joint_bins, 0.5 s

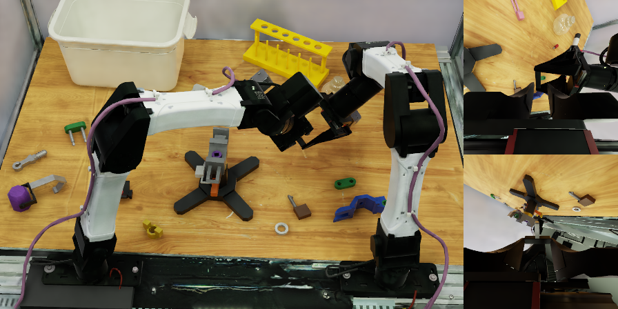R joints 9 105 78 -69 -44 52, 272 -125 158, -16 68 -72, -75 -56 -36, 56. L joints -66 108 92 -40 -32 -88, 254 -114 179, 68 -22 -70, 33 -76 56, 30. Camera -668 0 1199, 64 2 -77, 3 -100 0

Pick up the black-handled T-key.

128 128 128 128 128 128 42 129 128 125 132 129 129 86
